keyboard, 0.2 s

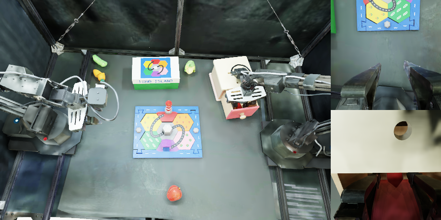R 323 846 398, 1 100 -1, 99 -1 14, 40. L -214 679 283, 41 91 5, 4 4 -100, 36. Camera 890, 1 91 41, 100 -1 0

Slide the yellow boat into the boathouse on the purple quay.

R> x4
